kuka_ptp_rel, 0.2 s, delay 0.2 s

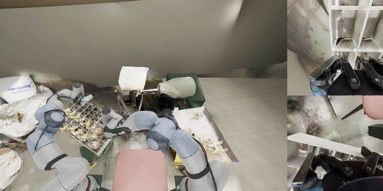R joints 41 58 19 -77 -17 131 -14, 406 242 547, -6 1 -100, -97 23 7, 88. L joints -135 -73 137 -66 70 126 -74, 745 643 542, 12 27 -95, -87 49 3, 24. Camera -77 -28 1672, 64 0 -77, 1 -100 1

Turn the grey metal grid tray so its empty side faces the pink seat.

R: PTP_REL {A1 0.18, A2 -0.22, A3 -0.33, A4 -0.62, A5 0.62, A6 0.07, A7 1.83}
L: PTP_REL {A1 -0.09, A2 0.02, A3 0.05, A4 0.09, A5 0.03, A6 -0.17, A7 0.23}
L: GRIP(23.3)
